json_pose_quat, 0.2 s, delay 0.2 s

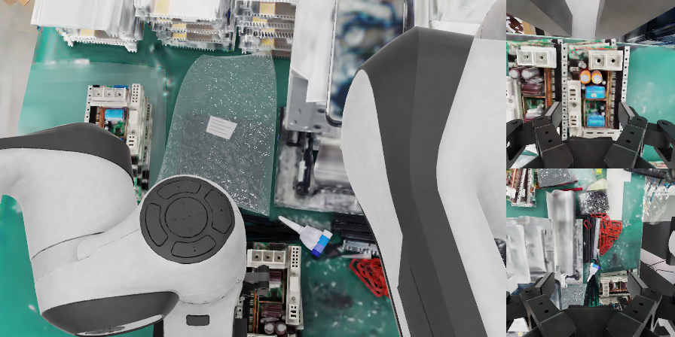R 338 -157 321, 0 -1 -100, -100 2 0, 85. L 240 70 69, -1 0 -100, -8 100 0, 67. Camera 118 8 874, 33 3 -94, 9 -100 0
{"right": {"position": [0.338, -0.157, 0.321], "rotation": [0.002, 0.701, -0.713, 0.003], "gripper": 0.085}, "left": {"position": [0.240, 0.070, 0.069], "rotation": [0.003, 0.042, -0.999, -0.002], "gripper": 0.067}}

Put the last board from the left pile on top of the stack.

{"left": {"position": [0.241, 0.070, 0.058], "rotation": [0.002, 0.042, -0.999, -0.002]}}
